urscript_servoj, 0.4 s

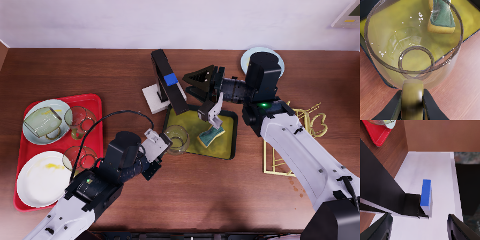R joints 9 102 71 11 -63 -108, 425 -19 261, 26 95 -17, 6 16 99, 47. L joints -28 71 37 -15 13 14, 273 61 120, 46 -50 -73, -73 -68 0, 17. Camera 149 -1 707, 36 1 -93, 2 -100 0
servoj([0.1568, 1.7859, 1.2354, 0.1891, -1.1015, -1.8798]) # right
rq_move(130) # right
servoj([-0.4905, 1.2335, 0.6488, -0.2624, 0.2281, 0.2464]) # left
rq_move(209) # left

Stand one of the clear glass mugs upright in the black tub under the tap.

servoj([0.1694, 1.7921, 1.2408, 0.2028, -1.0884, -1.8668]) # right
rq_move(133) # right
servoj([-0.4832, 1.2536, 0.6523, -0.2298, 0.2363, 0.2469]) # left
rq_move(255) # left
